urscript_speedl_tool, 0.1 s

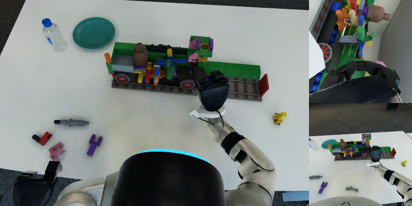R 122 559 380, -40 14 91, -25 -97 4, 13, tips -14 70 130, -14 91 128, -51 38 63. L -279 647 99, 1 79 61, 34 -58 74, 32, tips 5 59 127, 6 99 133, 43 37 57. Camera 699, 0 90 44, 100 0 0

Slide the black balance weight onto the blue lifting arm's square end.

speedl(in_tool([0.008, -0.007, 0.018, -0.06, -0.05, 0.00]), a=5) # right
rq_move(255) # right
set_thumb([0.000, 0.000, 0.000]) # right
set_index([0.000, 0.000, 0.000]) # right
set_middle([0.000, 0.000, 0.000]) # right
speedl(in_tool([0.000, 0.000, 0.000, 0.00, 0.00, 0.00]), a=5) # left
rq_move(156) # left
set_thumb([0.000, 0.000, 0.000]) # left
set_index([0.000, 0.000, 0.000]) # left
set_middle([0.000, 0.000, 0.000]) # left
